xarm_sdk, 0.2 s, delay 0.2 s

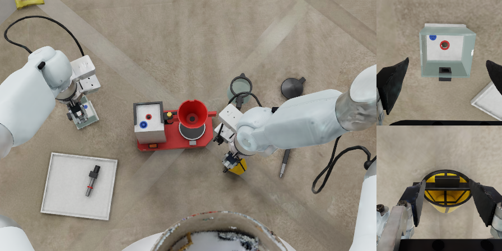R 357 -129 52, -1 11 -99, 64 -76 -9, 50. L 539 279 79, 1 0 -100, -94 -35 -1, 85. Camera 102 24 1435, 25 -3 -97, -11 -99 0
right.set_servo_cartesian([357.5, -129.4, 51.9, -174.9, -3.9, 39.6])
right.set_gripper_position(447)
left.set_servo_cartesian([539.0, 278.8, 79.2, -179.7, -0.4, -69.6])
left.set_gripper_position(768)

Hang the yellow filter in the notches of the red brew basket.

right.set_servo_cartesian([357.2, -128.9, 42.1, -174.9, -3.8, 39.7])
right.set_gripper_position(450)
left.set_servo_cartesian([539.0, 278.8, 79.1, -179.7, -0.4, -69.7])
left.set_gripper_position(769)
